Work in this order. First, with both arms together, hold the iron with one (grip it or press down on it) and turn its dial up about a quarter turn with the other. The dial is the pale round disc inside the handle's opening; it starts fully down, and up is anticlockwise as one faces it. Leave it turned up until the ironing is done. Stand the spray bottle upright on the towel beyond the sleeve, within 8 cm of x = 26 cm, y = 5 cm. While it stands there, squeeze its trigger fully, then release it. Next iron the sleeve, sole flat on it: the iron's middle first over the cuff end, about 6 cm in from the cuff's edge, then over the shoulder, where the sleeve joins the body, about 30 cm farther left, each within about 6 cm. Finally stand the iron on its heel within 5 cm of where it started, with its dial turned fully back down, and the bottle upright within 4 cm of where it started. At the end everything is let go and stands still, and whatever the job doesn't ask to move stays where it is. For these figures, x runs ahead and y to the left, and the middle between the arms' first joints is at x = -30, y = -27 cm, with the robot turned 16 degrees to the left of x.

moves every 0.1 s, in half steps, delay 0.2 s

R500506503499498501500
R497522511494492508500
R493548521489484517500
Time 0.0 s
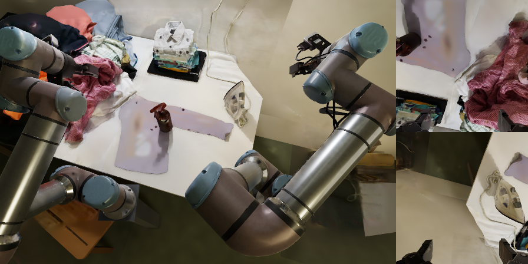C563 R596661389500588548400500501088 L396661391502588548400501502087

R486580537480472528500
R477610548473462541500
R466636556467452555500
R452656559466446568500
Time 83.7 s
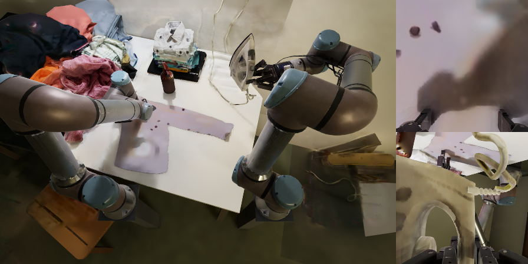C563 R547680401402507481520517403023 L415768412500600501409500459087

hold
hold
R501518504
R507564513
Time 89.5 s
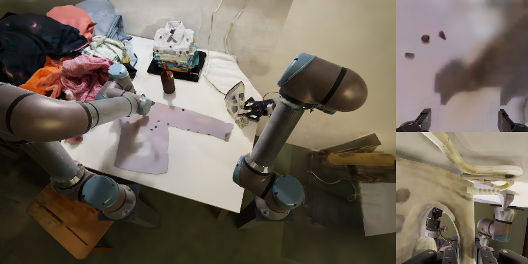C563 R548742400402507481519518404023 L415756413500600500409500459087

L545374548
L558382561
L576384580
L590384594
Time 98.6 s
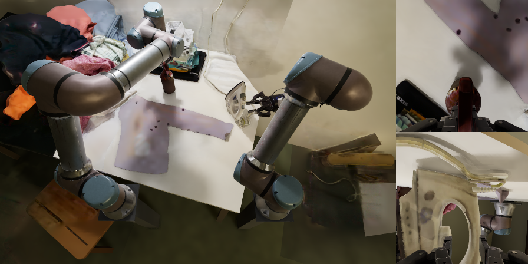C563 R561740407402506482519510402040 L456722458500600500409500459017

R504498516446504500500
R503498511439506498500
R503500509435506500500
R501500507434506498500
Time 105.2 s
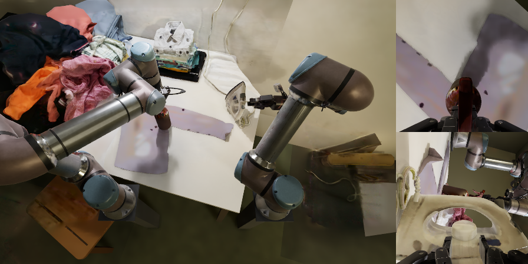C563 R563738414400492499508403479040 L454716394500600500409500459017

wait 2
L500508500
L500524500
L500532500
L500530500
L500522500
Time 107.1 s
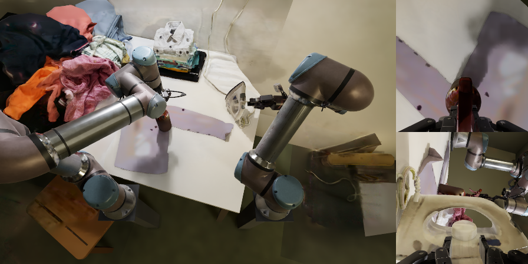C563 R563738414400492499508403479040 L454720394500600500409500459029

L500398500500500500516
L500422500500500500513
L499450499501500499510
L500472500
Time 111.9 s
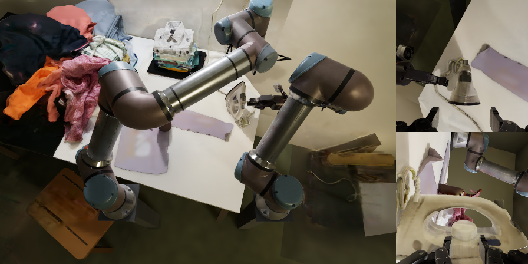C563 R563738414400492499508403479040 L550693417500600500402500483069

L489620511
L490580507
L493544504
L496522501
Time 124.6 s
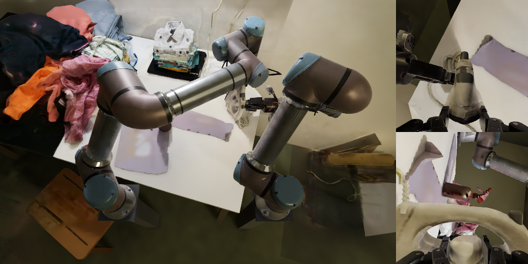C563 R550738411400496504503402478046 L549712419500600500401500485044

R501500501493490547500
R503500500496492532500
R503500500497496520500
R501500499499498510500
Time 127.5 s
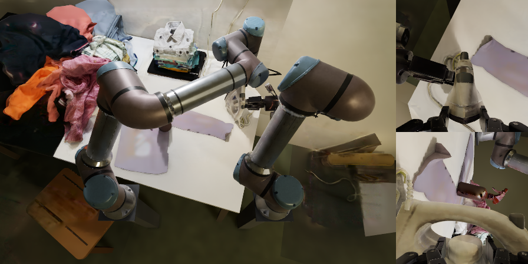C563 R550738411402516509482405475056 L548712419499600500401499485043

R500500500500500500489
hold
hold
R500500500
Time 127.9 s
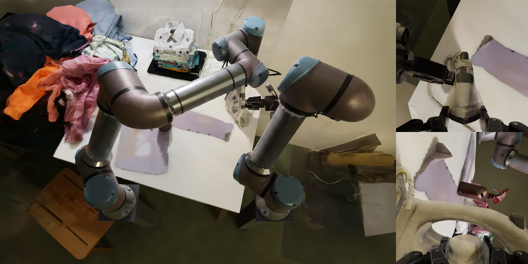C563 R550738411402517510481405474047 L548712419499600500401499485043

hold
R500498500
hold
hold
R497498500
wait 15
R499500501497496514500
R499500501496492530500
R499500501493490544500
R499500501491488554500
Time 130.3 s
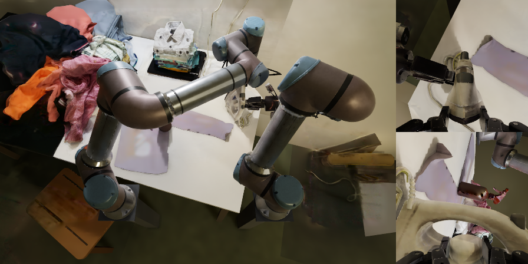C563 R551738411402515509483405475047 L548712419499600500401499485043

R499500501490486558500
R500500500490486561500
R500500500490488552500
R500498500491490542500
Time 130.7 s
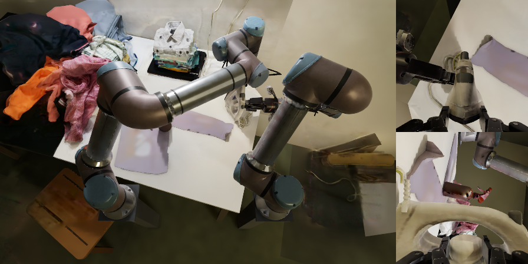C563 R550738411400496504503403477047 L548712419499600500401499485043

R500498500493492532500
R500498500494494525500
R500498500494494523500
R500498500496496521500
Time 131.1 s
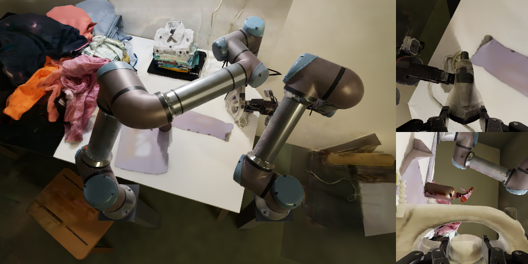C563 R550739411403478500522404481046 L549712419499600500401499485043

R500498500496496521500
R500498500497496520500
R500498500497496520500
R500500500500500500500
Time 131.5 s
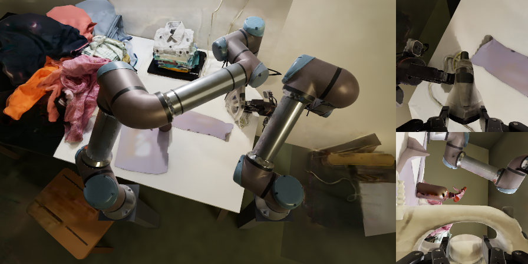C563 R550739411405470499530406483046 L549712419499600500401499485043

R500500500500500500500
R500502500
R501504501
hold
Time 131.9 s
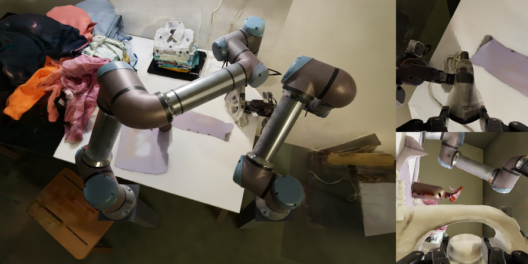C563 R550739411406467499533407483046 L548712419499600500401499485043

hold
hold
R503502500500500500514 L501500501500500500522
R504500501499500499514 L501500501500500500522
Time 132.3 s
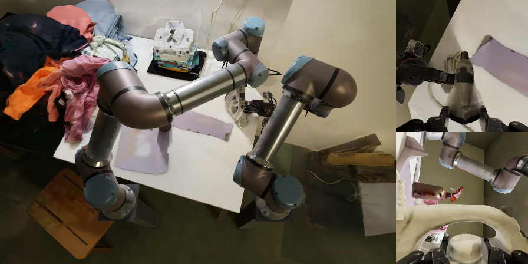C563 R550739411406467499533407483046 L548712419499600500401499485043

R516502504500500494514 L501488501500500500522
R525504506500502489514 L501476501501500499522
R531502506502504484505 L500466500501500499522
R534504506502504482500 L500460500501500499506
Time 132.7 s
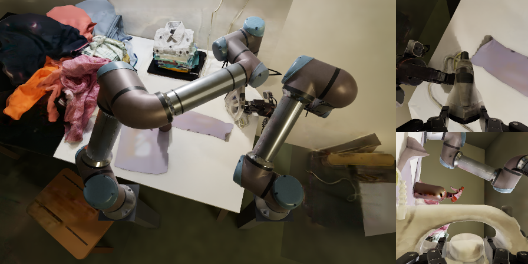C563 R551739411405468499532407483059 L549712419499600500401499485059

R534504506503504480500 L500456500
R531504506503504483500 L500456500
R528502506503504483500 L500456500
R525500506503504486500 L500458500
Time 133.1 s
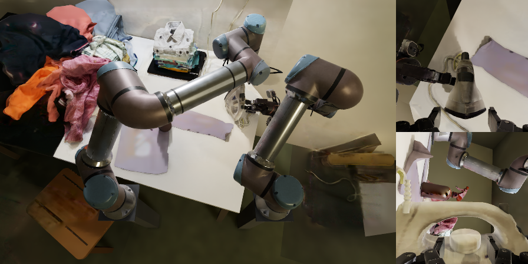C563 R555740412403475500525405482060 L549709419499600500401499485065

R521500504502502487500 L500462500
R520498503501502490500 L500464500
R517498503501502490500 L499466501
R517498503501502493500 L499468501
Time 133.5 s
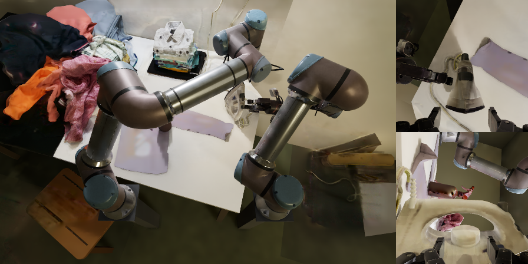C563 R558740413402481501519404481060 L549706419499600500401499485065

R516498502501502493500 L499470501
R514498503501502493500 L499472501
R513498502500502494500 L499474501
R511498500 L499476501
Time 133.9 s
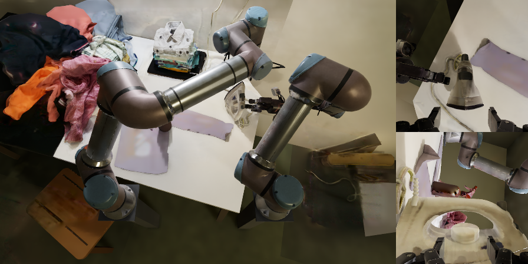C563 R560740413401484502515403480060 L549703419499600500401499485065

R510498501500500494500 L499478501
R508498500 L499480501
R508498500 L499480501
R508498500501500496500 L499482501
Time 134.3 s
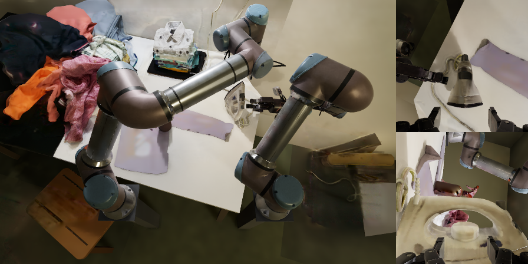C563 R561739413401487503512403480060 L549701419499600500401499485065

R507500501 L499482501
R507500501 L499482501
R506500500500500497500 L499484501
R506498500 L499484501
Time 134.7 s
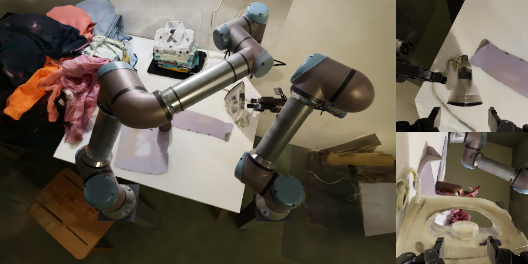C563 R562739413401489503511403479060 L549700419499600500401499485065

R506498500500500497500 L499484501
R507498499501500496500 L499484501
R507498499 L499484501
R506498500 L499486501
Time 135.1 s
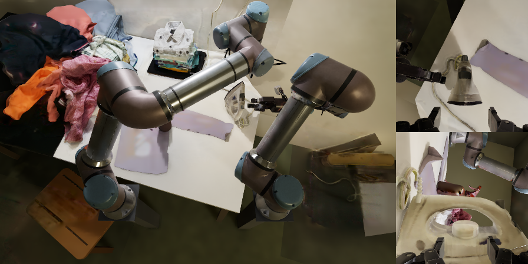C563 R563739414401490503509403479060 L549699419499600500401499485065

R506500500 L499488501
L499490501
L499492501
L499492501
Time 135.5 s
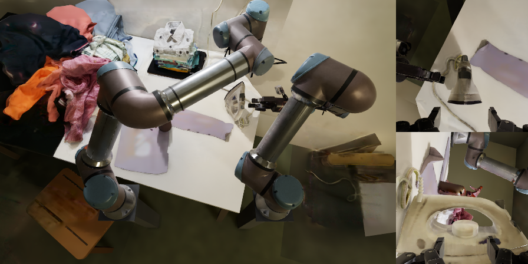C563 R564739414400491503508403479060 L549698419499600500401499485065

L500494500
L500494500
L500494500
hold
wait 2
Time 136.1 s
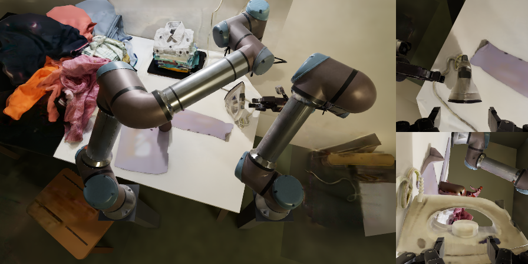C563 R564739414400491503508403478060 L549697419500600500401500485065

hold
hold
hold
hold
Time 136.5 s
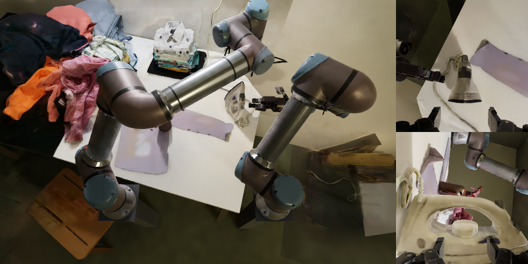C563 R564739414400491503508403478060 L549696419500600500401500485065

hold
hold
hold
hold
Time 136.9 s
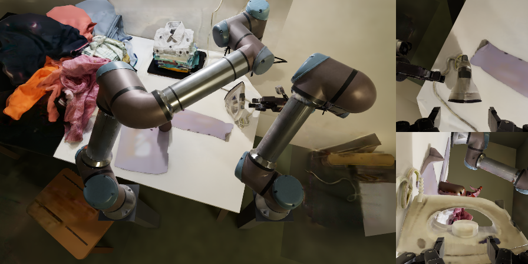C563 R564739414400491503508403478060 L549696419500600500401500485065

hold
hold
hold
hold
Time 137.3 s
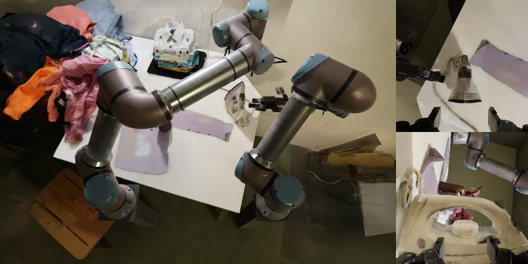C563 R564739414400491503508403478060 L549696419500600500401500485065

done
